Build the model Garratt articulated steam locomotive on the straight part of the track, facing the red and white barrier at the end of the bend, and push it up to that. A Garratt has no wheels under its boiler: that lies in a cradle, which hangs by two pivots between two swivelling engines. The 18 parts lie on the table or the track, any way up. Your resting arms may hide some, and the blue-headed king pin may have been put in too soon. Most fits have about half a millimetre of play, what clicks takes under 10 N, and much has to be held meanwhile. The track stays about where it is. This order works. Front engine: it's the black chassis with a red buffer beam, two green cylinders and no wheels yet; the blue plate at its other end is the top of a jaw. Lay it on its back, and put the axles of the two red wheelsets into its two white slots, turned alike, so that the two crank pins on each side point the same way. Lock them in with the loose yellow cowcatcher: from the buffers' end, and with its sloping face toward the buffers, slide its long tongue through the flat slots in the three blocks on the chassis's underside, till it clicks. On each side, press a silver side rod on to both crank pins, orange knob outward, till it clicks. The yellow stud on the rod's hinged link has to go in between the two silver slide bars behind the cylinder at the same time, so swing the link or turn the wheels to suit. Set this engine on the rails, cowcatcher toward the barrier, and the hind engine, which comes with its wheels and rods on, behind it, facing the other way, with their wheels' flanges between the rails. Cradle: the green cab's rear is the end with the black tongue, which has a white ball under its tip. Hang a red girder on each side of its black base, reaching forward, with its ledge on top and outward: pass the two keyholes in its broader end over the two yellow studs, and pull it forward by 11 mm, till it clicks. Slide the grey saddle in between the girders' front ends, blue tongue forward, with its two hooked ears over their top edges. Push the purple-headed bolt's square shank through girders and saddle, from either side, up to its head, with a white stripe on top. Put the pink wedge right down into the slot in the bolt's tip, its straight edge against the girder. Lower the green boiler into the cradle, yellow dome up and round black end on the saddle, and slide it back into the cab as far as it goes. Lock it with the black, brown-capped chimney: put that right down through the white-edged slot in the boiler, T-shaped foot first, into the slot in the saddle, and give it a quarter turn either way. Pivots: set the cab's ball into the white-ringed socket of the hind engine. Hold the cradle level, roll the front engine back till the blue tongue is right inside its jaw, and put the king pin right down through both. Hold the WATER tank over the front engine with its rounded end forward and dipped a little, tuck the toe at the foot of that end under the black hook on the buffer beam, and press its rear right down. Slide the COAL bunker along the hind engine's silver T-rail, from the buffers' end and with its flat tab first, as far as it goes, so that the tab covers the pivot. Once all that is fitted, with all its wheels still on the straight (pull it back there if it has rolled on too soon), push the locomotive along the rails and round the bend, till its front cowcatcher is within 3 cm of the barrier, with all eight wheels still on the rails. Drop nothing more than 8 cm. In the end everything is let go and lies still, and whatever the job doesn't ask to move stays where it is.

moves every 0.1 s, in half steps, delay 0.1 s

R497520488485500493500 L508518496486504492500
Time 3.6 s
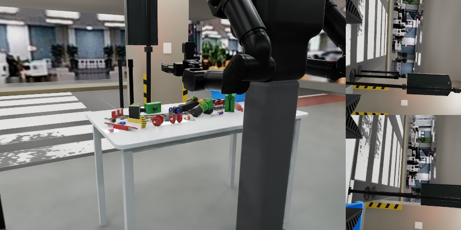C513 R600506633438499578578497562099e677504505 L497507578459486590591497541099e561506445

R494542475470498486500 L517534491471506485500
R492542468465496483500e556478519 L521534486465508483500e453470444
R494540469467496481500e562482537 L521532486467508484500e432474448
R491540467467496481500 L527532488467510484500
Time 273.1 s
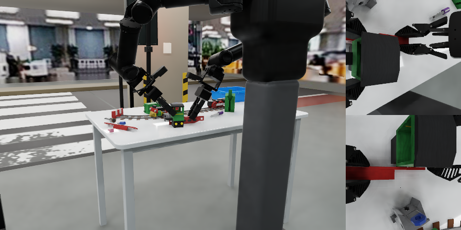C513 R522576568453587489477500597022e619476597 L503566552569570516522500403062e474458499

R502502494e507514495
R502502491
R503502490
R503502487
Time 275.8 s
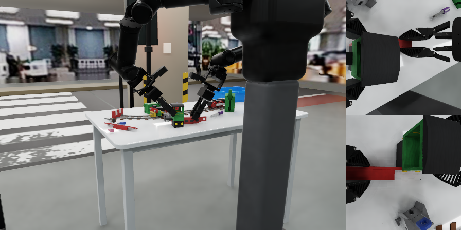C513 R526576566453587488476500597022e623479597 L504566552569570516522500402062e474458499

R507502501
R507502501
R506502502
R504502501
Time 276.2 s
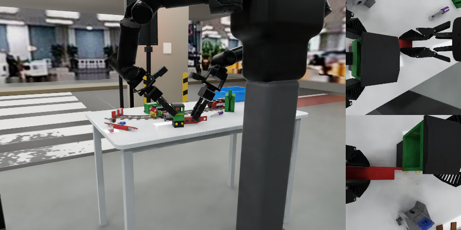C513 R526576566452587488476500597022e624479598 L504566552570570515522500402062e474458499

R504502501
R506502502
R504502501
R504502501
R504502501
R504502501
R504502501
R503502502
R503502502
R504502501
R503502502
R502502501
R499500502500502497490
R497500500501502496490
R496500502502500494490
R498500503
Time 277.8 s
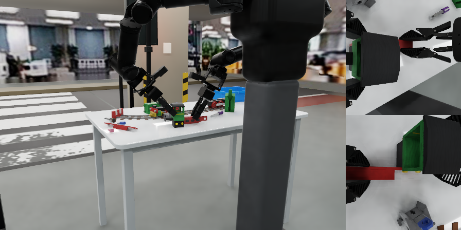C513 R526576566454588489477500597022e623479597 L504566552570570516522500402062e474458499

R498500503
hold
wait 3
R499498502500502500514
R499498502500502500509
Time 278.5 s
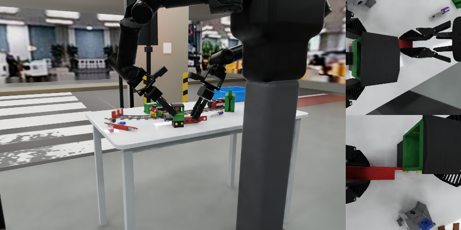C513 R526576566455589489477501597022e622479597 L504566552569570516522500402062e474458499

R499500502502500501507
R495498503 L504500498
R496498502 L504500498
L504500498
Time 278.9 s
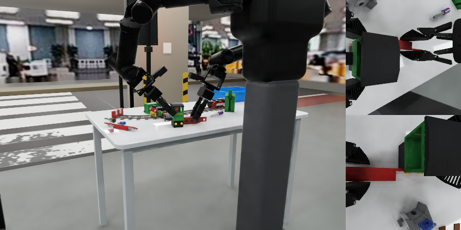C513 R526576566455589489477500597029e622478598 L503566552569570516523500403062e474458499

L504500498
R513470506500500500505
R529442508500500500505
R527434514500500503516
R521442509500500503514
R512468504500500500510
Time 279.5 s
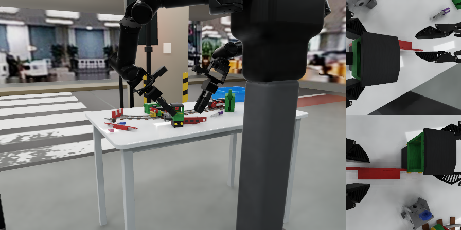C513 R531566567455589489477501597039e627475601 L503566552569571516523500403062e474458499

R500486503500498500505
hold
hold
hold
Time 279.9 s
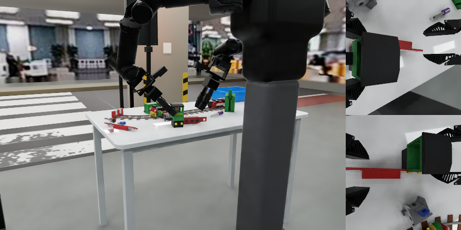C513 R532564568455589488477501597046e629473602 L503566552569570516523500403062e474458499

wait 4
L500500500500500500514
L500500500500500500512
L500500500500500500510
L500500500500500500505
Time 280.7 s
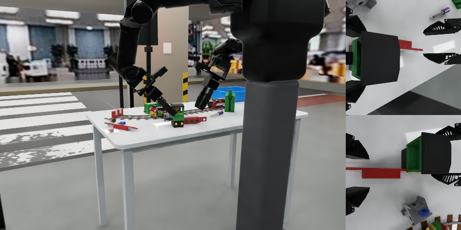C513 R532563568455589488477501597046e629473603 L504566552569570516522500403070e474458499

hold
hold
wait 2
L478478495
L455454489
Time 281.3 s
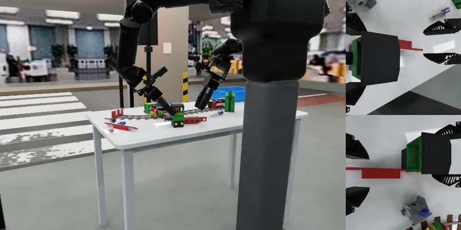C513 R532563568455589488477501597046e629473603 L503566551569570515522499402073e474457498

L445448495
L453456498
L473474502
L489490504
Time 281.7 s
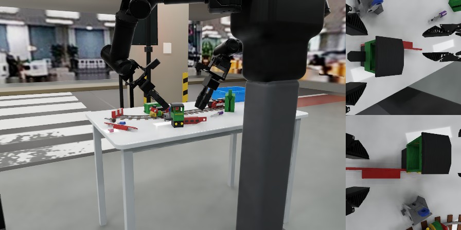C513 R532563568455589488477501597046e629473603 L495557549569570515522499402073e472453494

hold
hold
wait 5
L473506496503506515489
L444510493509514530489
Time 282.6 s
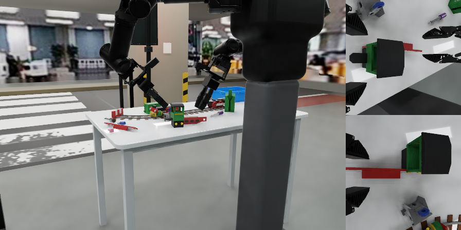C513 R532563568455589488477501597046e629473603 L492558549566573514520501402071e472452493

L433506497512516533479
L433508497512516533484
L431510496511516534488
L436506497509516533494
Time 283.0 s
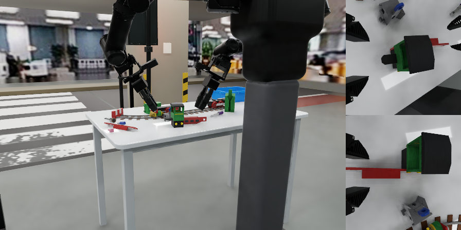C513 R532563568455589489477501597046e629473603 L478560547548587514506513401051e471447492

L440506498511516532500
L441506497509516530500
L443506495506518531500
L441506497505518529500
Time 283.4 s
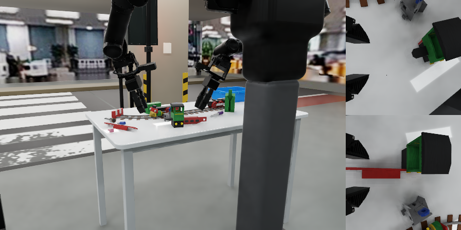C513 R532563568455589489477501597046e629473603 L466562546530594514491518402049e471443489

L444506496503518528500
L443508495500518528500
L447506496500518528500
L448506497500518528500
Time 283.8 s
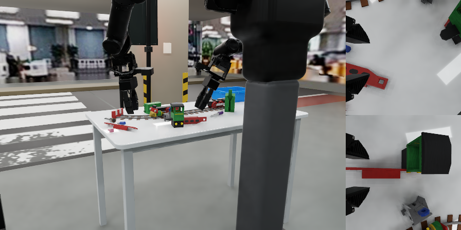C513 R532563568455589489477501597046e629473603 L454564545511599513474515405049e471440489

L454506497500516526500
L460506496499514520500
L468506498500510516500
L483504499500506510500
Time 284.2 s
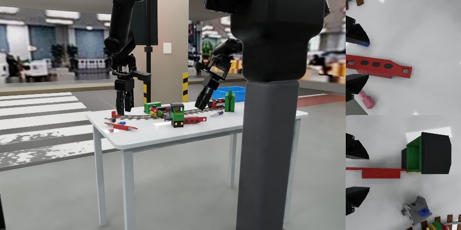C513 R532563568455589489477501597046e629473603 L444565544495599512462509408049e471439488

L488502498499506507500
L483502499500506510500
L484502500501504508500
L488502498499504507500
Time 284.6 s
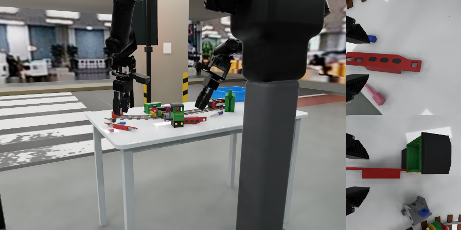C513 R532563568455589489477501597046e629473603 L440566544488598513457506410049e471438488

L487502497499506507500
L486502499499506507500
L486502499499504507500
L493502499
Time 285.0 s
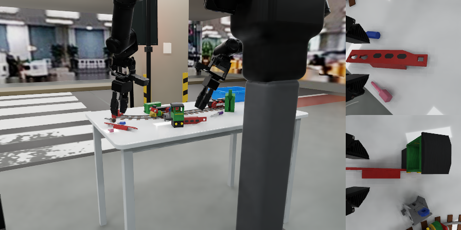C513 R532563568455589489477501597046e629473603 L437566543483598513454504411049e471438488

hold
hold
hold
L496526505
L495546506498502499500
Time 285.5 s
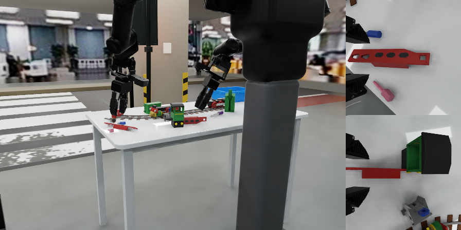C513 R532563568455589489477501597046e629473603 L437567543483598513453503412049e471439489

L496540502
L494534501
L495532503
L495522503
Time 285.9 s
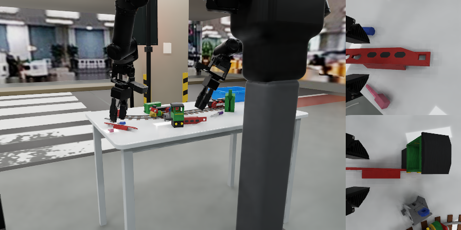C513 R532563568455589489477501597046e629473603 L436576544483598512452503412049e472444496

L496518502
L496518505
L498518503
L497510500
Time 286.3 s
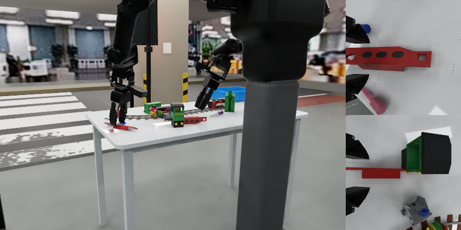C513 R532563568455589489477501597046e629473603 L435579545483598512452503412049e473447498

L499510502
L496512505
L498514503
L499512502
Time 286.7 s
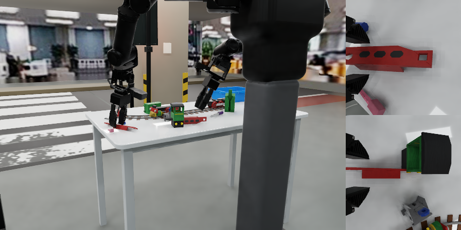C513 R532563568455589489477501597046e629473603 L435581545483598512453503412049e473449500

L500506503
hold
hold
hold
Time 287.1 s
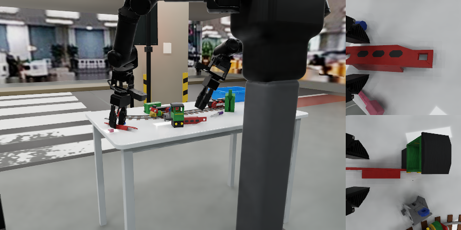C513 R532563568455589489477501597046e629473603 L434582545483598512453503412049e473450501

hold
L500500500501500498460
L500500500500500500460
L498500499500500500460
L500500500500500500462
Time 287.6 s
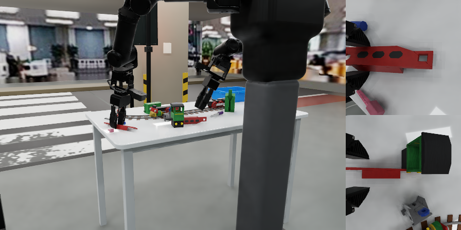C513 R532563568455589489477501597046e629473603 L434582545483598512453503412039e473449501

L500500500500500500462
L500500500500500500462
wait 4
R527460511 L504470501
R551418523502500501500 L506440502498498499490
R554394535 L531426519495488496490
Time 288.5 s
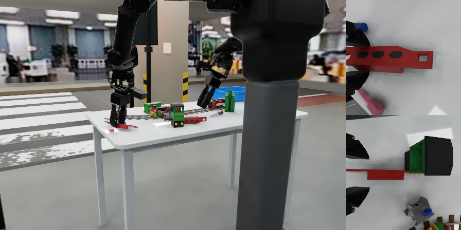C513 R538556570456589489477501597046e634468605 L435577545484598511453502412039e473446499

R554392528502498504500 L559426532491480495490
R556394529505496504500 L583428543491478493490
R556394529 L591428547489474494490
R554396528 L595428548488472493490
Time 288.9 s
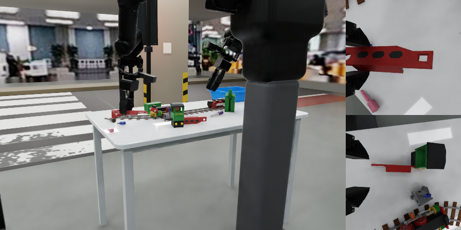C513 R550535576455589489475499597046e649456610 L450563550486599499471495404039e472437497

R553398530502498504500e570424505 L597428549488474493490
R549422532508492506500e571436498 L594428549488474493490
R547446537515488507500 L593430547488474493490
R551474538522482510500 L591434547487474494490
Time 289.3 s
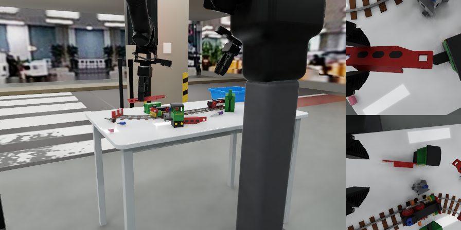C513 R561520583453588491471494595046e664445609 L469549559494599486492485401039e475431503

R548486546527476514500 L590436544487474494490
R551498536526474513500 L592458545486474499490
R549504534526474513500 L593480547484472500490
R545510531524474512500 L597500542482474501490
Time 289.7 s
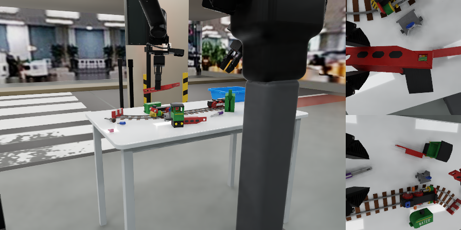C513 R568517593445584500458472586046e679443604 L486540566500597476510476403039e479427514

R539512528524476512500 L591508540480474502490
R507520511517482508500 L593512541480474502490
R477528494509488505500 L592512542480472502490
R432538479507492503500 L592512542480472502490
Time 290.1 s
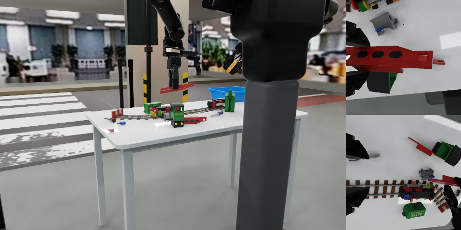C513 R572520598439579504448456573046e689445598 L506541574505592462529462412039e491432532

R407546469 L592512542482472503490
R403544464 L593512544482472503490
R413538474502498501500e390524535 L593512544480472502490
R448524484e435510517 L553508527489482501490e549548529
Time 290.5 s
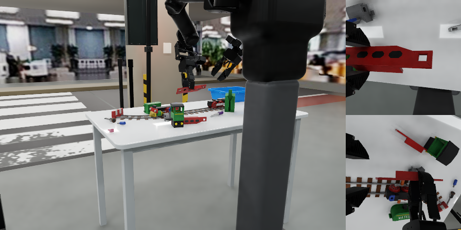C513 R554528593437578505447453570046e671450607 L526543582512586450546450426039e506440547

R481512495 L512504510499494502490e504526501
R495504503 L496500502
hold
hold
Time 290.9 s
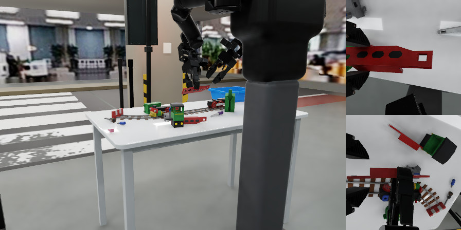C513 R549530591437578505446453570046e663451609 L530544585515585449550449430039e511446550

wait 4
R484518500502500501492
R473534502500500503492
R477534500499498502493
R483530502
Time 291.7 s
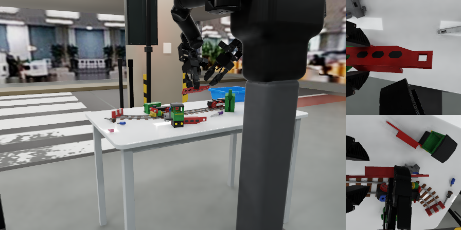C513 R545534592436577505447452570040e660454610 L530544585514585449550449430039e511446550

R482524501
R486522499
R489516501
R492514501
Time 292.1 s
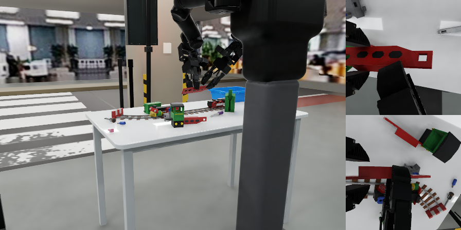C513 R542538592436577505447452570038e656456610 L530544585514585449550449430039e511446550

R490514500
R490514500
R496508499
R497506500
